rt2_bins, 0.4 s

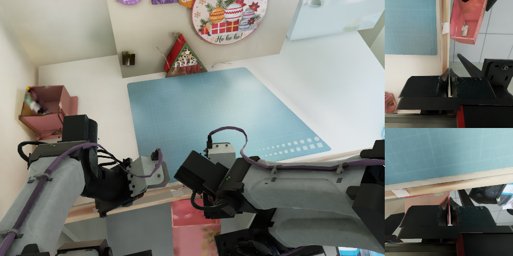R 109 -93 -40, 38 -5 -92, -14 -99 0, 3. L 142 96 29, 3 -53 -85, -100 -3 -2, 1. Camera -120 28 706, 52 -13 -85, -21 -98 2

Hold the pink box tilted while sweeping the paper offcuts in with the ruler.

0 128 128 128 128 128 128 255 133 128 127 128 128 127 255
